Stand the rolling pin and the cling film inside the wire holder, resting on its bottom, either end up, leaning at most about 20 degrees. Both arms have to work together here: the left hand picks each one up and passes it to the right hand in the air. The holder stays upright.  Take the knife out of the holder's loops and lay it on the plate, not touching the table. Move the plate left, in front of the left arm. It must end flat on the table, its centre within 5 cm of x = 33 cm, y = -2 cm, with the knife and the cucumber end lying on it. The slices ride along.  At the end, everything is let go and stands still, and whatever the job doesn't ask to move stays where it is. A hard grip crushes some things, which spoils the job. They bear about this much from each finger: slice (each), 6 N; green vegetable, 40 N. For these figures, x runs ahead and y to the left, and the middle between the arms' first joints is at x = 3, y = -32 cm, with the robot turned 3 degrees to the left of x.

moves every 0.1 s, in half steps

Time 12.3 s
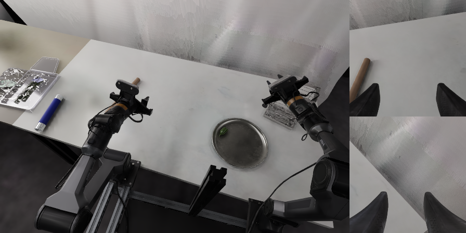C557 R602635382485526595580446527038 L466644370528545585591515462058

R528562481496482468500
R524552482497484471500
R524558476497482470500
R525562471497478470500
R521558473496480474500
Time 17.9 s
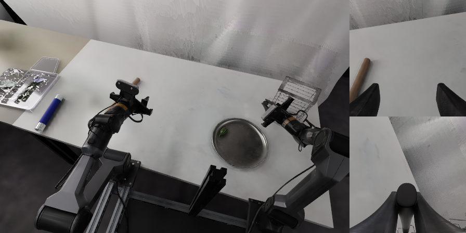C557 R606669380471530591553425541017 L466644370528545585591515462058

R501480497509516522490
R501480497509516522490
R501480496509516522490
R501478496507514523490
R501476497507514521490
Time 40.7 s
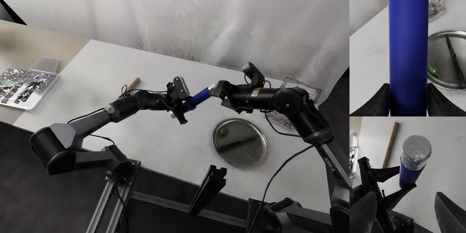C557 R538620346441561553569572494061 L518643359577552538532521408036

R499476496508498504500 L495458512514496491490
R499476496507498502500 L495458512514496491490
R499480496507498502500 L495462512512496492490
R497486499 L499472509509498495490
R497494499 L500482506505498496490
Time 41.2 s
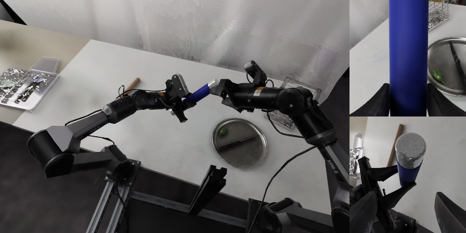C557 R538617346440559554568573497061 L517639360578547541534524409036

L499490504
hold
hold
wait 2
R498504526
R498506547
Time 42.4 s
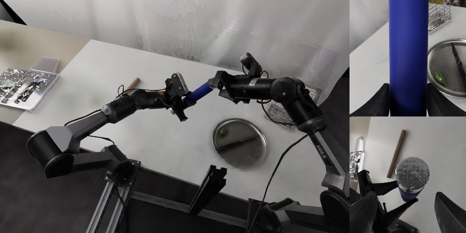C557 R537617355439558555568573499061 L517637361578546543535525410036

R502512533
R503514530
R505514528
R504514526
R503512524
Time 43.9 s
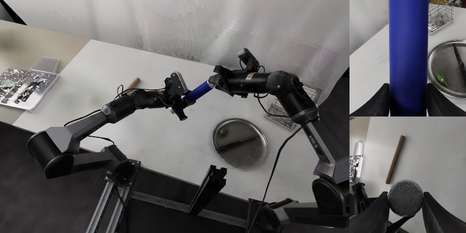C557 R537618361440558555569573499035 L517637361578545544536525410036

R501506502 L503504497
R501506502 L503504497
R501506502 L503504497
R501506502 L503504497
L503502497
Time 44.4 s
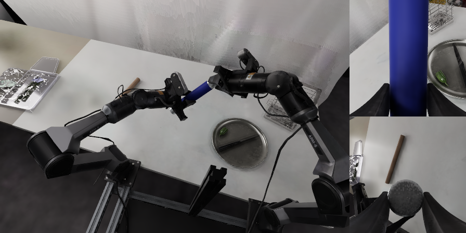C557 R537619361440558555569573498035 L517637361578546544536525410036

hold
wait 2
L501500497500502500527
L501500497500502500527
L501500497500502500523
R499490496 L497500503
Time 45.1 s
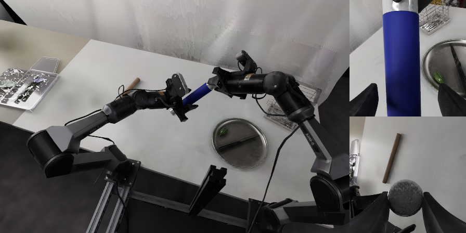C557 R537622362441560554569572496035 L518637360578546542534525409062

R500482494 L495500506
R500482494 L495500506
R501484496 L495500506
R501484496 L471488494
R501486496 L447476483499496503500
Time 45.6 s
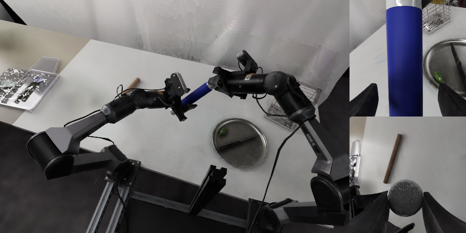C557 R537621362440559554569572496035 L517637360578546542534524409062

R501490497 L440470477
R525486513506504492490 L442486501497492509494
R549480531510506486490 L444502528496488514494
R554480533510508484490 L453508536494486514500
R564488538510508480490 L456518547492484515500
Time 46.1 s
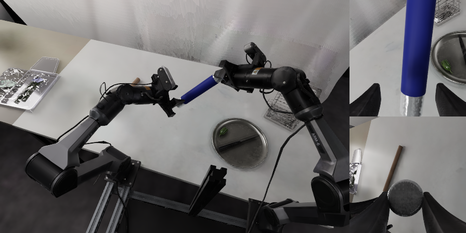C557 R541615364443557560570571500035 L505633362573550546539524411057

R566496538508508479490 L458528561491482519500
R569500539507508477490 L458534568490482520500
R570500537507508477490 L453540569490480520500
R572498536505508477490 L450540568487480519500
R571496534505508477490 L446542569487478519500
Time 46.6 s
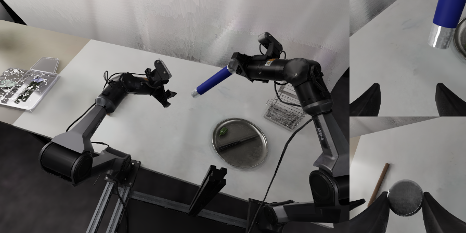C557 R554609370454557568578562501035 L497639375561561551547524415057

R575496533505510477490 L443540566487480519500
R577496530505510475490 L438542563486480517500
R576498529505510475490 L437542560485480517500
R577498526503510476490 L434542556485480517500
R579498524503512476490 L433542553485480517500
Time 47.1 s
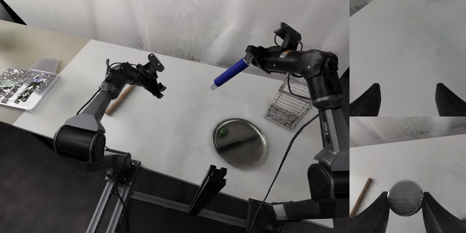C557 R567604375466557574585552499035 L485646388546572552556522420057

R581498523503512476490 L430542549484480516500
R582496520501512477490 L426544546484480516500
R583496518501512477490 L423544543483480514500
R583496516501512477490 L422544539483480514500
R581498512499512477490 L420544533483480514500
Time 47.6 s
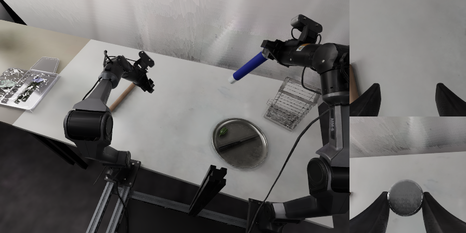C557 R583599378481557580591540494035 L470655398531582549565520426057

R583498510499512477490 L419544530483482514500
R582498508499514477490 L419544528483482512500
R583498505497514478490 L417544524483482512500
R585498505497514478490 L416544520482480510500
R585498503497514478490 L415544516482482510500
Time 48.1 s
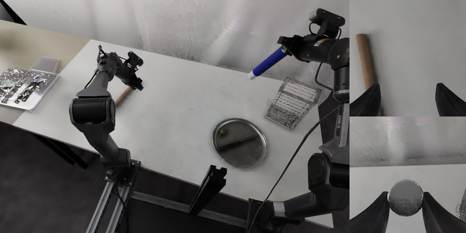C557 R596595378493556583595530487035 L455662404520588544572517432057

R586504500497514476490 L414544512482482510500
R585506496495514477490 L414544508480482510500
R586510494495516477490 L413544504480482510500
R588514493495516477490 L414544500480482510500
R587518491495516477490 L413544496482482508500
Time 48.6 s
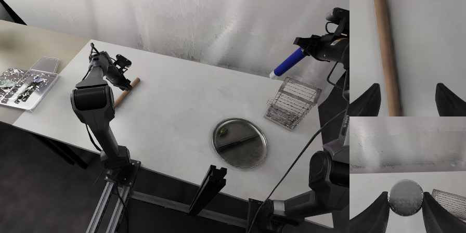C557 R610592376509556583596517478035 L439670407510593535579514440057

R583518491495514478490 L419542494483484507500
R563516493495510483490 L441532493487488506500
R554510491497508484490 L451526492489490505500
R548508491497508484490 L457524490489490504500
R546508492498508486490 L457522490489492504500
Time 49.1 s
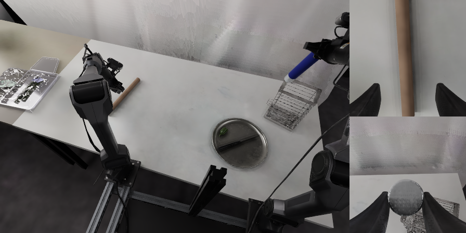C557 R622594375520556581596508471035 L426677406504596527583512446057

R544508493498508486490 L461520489490492503500
R538508494498506488490 L468518491490494503500
R532508494497506490490 L474514491493494504500
R530508495497504490490 L477514493493496504500
R530508495497504490490 L479512492494496502500
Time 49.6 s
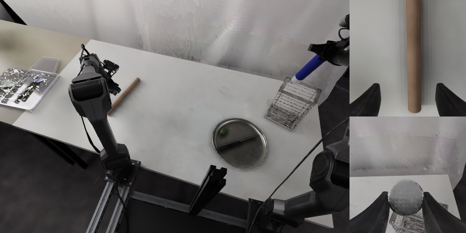C557 R626595374524555580595504469035 L421679406502597524585511448056

R530508495497504490490 L477514493494496502500
R528508495497504490490 L479512492494496502500
R522508495498504492490 L485510492494498502500
R518506497498504494490 L489508493
R514506498498502494490 L494506494
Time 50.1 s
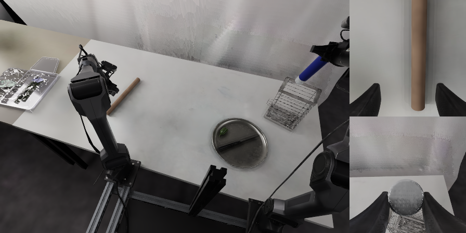C557 R628595373527554580595501467035 L418681405502597522586510450056

R514504498 L494506494
R514506498 L494504494
R514506498 L494504494
R510504499 L496504495
R506502498 L497502497
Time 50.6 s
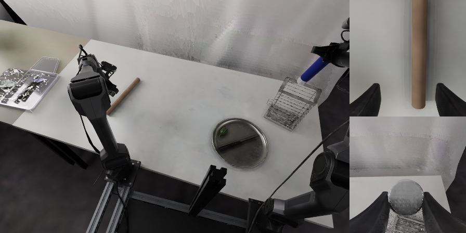C557 R630595373528554579594500467035 L418681405501598521586510450056

hold
hold
hold
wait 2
R506528513494500502490 L509514510498500501500
R510554526489500505490 L519528521496500499500
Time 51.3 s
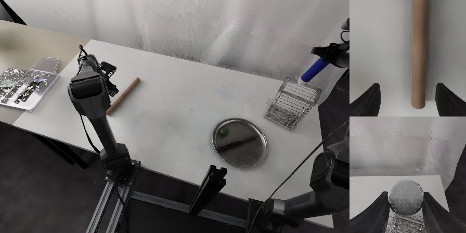C557 R630596373528555579594499467035 L418682405501598520586509450056

R513564529485502507490 L520532525
R516580537483502507490 L525534534496500499500
R518590543482502508490 L527534538497500499500
R514580538483500507490 L526530536497500499500
R513582540482500508490 L527532533497502499500
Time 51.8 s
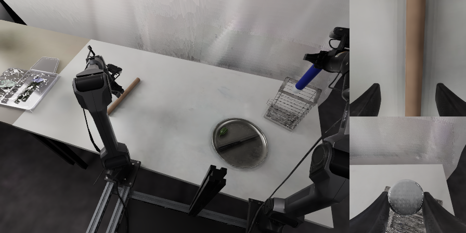C557 R633610379527563572594498466035 L422690410503599515587504451056

R511584541482500508490 L526534536497502499500
R509574537484502509490 L525530532
R509578535484502509490 L522530531498502501500
R506580534483500507490 L522532529
R503572529485500507490 L519528526500502500500
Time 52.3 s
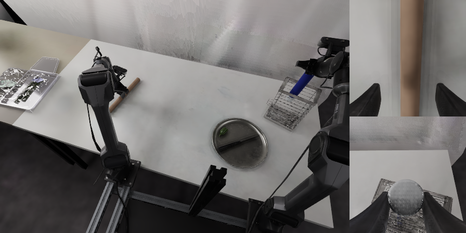C557 R637625386525572565594498466035 L426697414504599511587502451056

R502578527485500507490 L515530521
R501580525487500506490 L512528517
R500574521490500507490 L509526516
R497572518492500507490 L508522512
R496564514493500504490 L507518508
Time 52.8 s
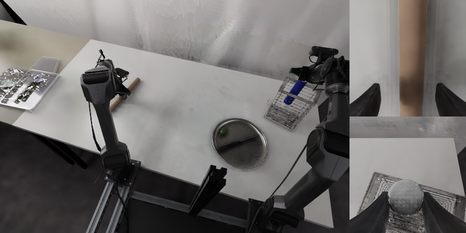C557 R638638389523577560594498466035 L427703416504599511587502450056

R493556511 L508516506
R493548511 L509514503
R492540509 L511514501
R492534509 L511512501
R492532507 L511512501
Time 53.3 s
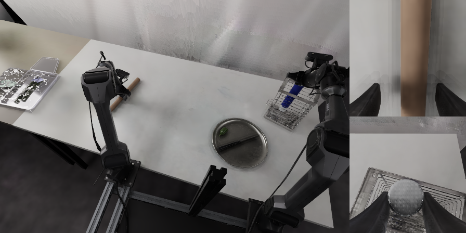C557 R639644389523577559594498466035 L426705417503599511587503451056

R492532507 L511512501
R492534507497500505490 L511512501
R492534507495502506490 L511512501
R491530505 L511508503
R491524505 L511506503
